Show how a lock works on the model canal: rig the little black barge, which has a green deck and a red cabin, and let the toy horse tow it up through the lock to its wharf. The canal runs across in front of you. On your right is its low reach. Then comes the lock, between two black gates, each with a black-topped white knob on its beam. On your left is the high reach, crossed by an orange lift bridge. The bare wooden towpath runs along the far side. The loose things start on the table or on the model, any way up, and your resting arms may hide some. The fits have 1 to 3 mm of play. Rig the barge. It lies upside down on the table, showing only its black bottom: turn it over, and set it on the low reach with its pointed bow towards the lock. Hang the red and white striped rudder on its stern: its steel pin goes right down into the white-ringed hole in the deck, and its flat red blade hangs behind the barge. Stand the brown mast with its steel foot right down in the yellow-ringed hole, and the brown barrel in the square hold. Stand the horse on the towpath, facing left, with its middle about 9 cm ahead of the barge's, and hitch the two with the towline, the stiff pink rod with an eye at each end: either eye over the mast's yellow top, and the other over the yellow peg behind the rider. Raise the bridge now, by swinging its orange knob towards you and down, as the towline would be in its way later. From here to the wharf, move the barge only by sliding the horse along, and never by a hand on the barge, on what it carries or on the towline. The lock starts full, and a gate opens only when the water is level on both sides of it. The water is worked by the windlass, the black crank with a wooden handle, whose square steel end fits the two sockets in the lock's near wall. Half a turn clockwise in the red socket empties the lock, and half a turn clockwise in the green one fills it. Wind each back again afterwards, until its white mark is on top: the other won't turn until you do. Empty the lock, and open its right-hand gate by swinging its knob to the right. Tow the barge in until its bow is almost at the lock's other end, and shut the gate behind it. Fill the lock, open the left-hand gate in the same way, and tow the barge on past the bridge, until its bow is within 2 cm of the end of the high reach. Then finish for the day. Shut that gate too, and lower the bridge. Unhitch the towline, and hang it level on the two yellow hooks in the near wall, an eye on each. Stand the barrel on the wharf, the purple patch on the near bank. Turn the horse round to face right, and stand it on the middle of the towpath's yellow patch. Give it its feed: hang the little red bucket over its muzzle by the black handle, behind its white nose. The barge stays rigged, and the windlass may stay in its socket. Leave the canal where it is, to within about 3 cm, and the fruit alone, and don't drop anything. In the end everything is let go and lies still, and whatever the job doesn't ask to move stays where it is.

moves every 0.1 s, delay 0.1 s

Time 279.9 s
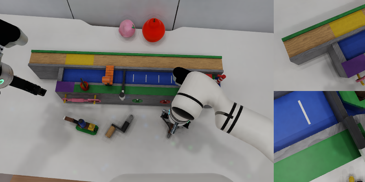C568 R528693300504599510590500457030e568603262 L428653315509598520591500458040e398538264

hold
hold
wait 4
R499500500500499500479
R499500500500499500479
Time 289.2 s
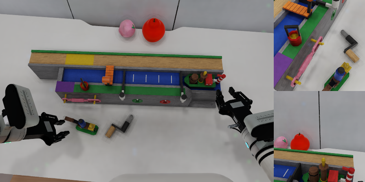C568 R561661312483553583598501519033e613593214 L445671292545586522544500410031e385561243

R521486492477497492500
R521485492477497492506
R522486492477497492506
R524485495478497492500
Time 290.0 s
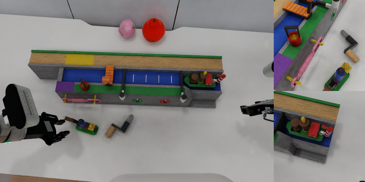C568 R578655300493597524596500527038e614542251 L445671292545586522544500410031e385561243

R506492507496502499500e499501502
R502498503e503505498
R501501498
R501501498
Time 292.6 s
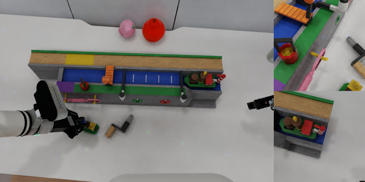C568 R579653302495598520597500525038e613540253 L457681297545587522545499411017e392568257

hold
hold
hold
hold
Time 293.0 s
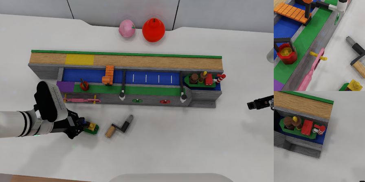C568 R579653302495598520597500525038e613540253 L457680298545586523545500411017e391566257

L500488500
L499475499
L502458502
L506448501501499501490
L511443506503499502490
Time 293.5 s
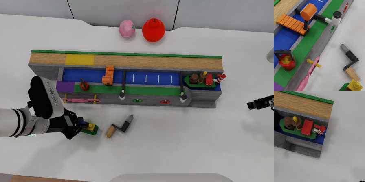C568 R579653302495598520597500525038e613540253 L459666295546586521548496413017e391555257

L512445507503500502490e499465490
L515449507503501502490e501472492
L517455504500497502490
L525457512501498502490
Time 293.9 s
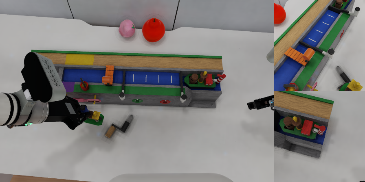C568 R579653302495598520597500525038e613540253 L467644297544587524552498414017e392542257

L532457518502499501490
L531468517502499501490
L530477517502500501490
L529482516501500501490
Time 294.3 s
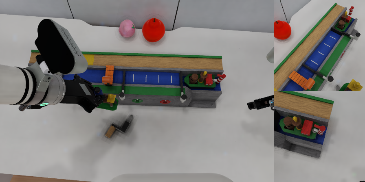C568 R579653302495598520597500525038e613540253 L478631304542587527555500416017e398536263

L520488510
L521493511501500500490
L525494517
L534491520501500499490
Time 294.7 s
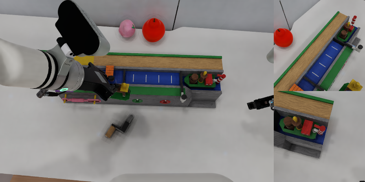C568 R579653302495598520597500525038e613540253 L487627310541587528557500418017e404537271

L522494510
L521499511501500500490
L525502519500498501490
L533501521501499500490
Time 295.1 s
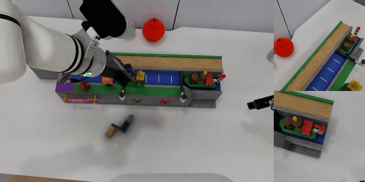C568 R579653302495598520597500525038e613540253 L497626317540587529559500419017e412539278

L522500511
L520505511500500500490
L523509519500498500490
L529509520501499500490
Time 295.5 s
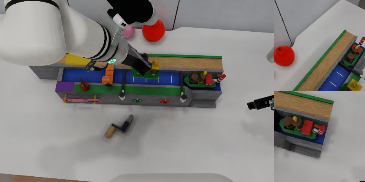C568 R579653302495598520597500525038e613540253 L506628323540586531561500421017e422543284

L520506511
L518509512500499500490
L520515519
L525517521500499500490
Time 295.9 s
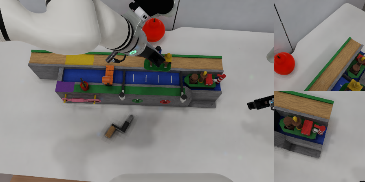C568 R579653302495598520597500525038e613540253 L513633331539586532563500423017e431548288

L518511510
L517513509500499500490
L517518517501498500490
L519520517
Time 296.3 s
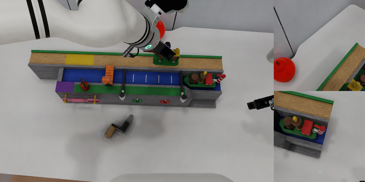C568 R579653302495598520597500525038e613540253 L520639337538586533566500425017e439553290

L515518512500499500490
L511516508
L509513506
L508511505
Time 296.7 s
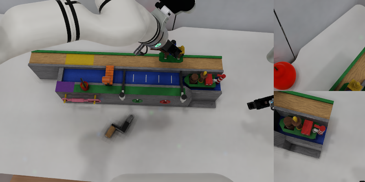C568 R579653302495598520597500525038e613540253 L524645342538586534566500425017e446559291

L506507503
L504505501
L503505501500499500490
L502507501
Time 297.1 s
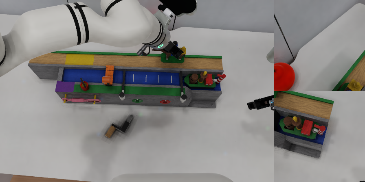C568 R579653302495598520597500525038e613540253 L526648343538586534567500426017e449561290

L502507502
L502507502
L502507502
L501504501
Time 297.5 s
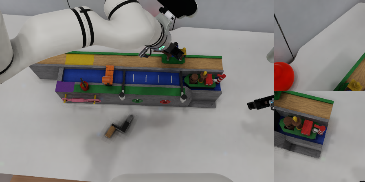C568 R579653302495598520597500525038e613540253 L526651344537586534567500426017e450563290

hold
hold
hold
L500503498499501501490
L500506497498501502490
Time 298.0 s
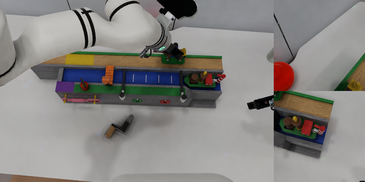C568 R579653302495598520597500525038e613540253 L526652344537587534566500425017e451564290

L500504497
L502503498
L501504499
L501505500
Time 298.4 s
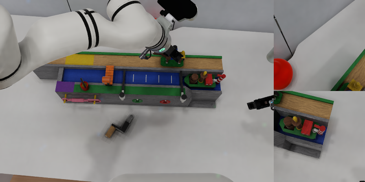C568 R579653302495598520597500525038e613540253 L526654343536587532566500425017e452565290

L499504501
L499502500
L500501501
hold
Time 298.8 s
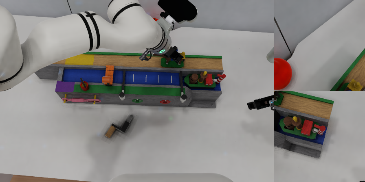C568 R579653302495598520597500525038e613540253 L526655343536587532566500425017e452565290

hold
hold
hold
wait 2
L500500500500500500514
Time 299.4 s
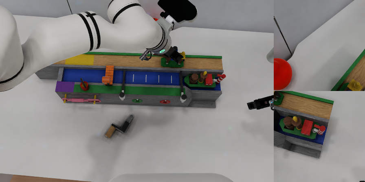C568 R579653302495598520597500525038e613540253 L526655343536587532567500425017e452565290

L500500500500500500514
L500500500500500500511
hold
hold
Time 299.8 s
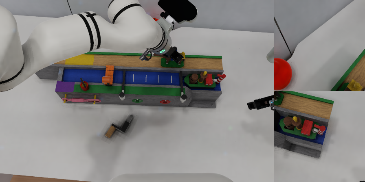C568 R579653302495598520597500525038e613540253 L526655343536587532567500425029e452565290

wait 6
L496491497
L493482494
L489478495
L488478496
